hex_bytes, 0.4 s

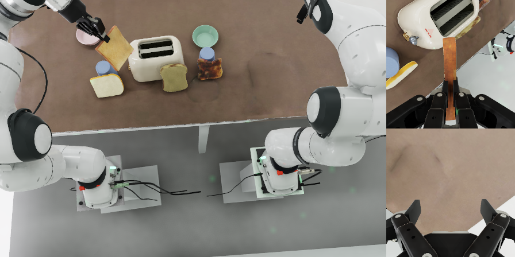R 411 878 689, -1 100 1, 65 0 76, 88. L -320 838 566, 50 84 -22, 76 -55 -35, 9. Camera 1145, -1 96 27, 100 1 0

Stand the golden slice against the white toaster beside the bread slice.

8008008008008008000147CA94E99C9536F19DAE64
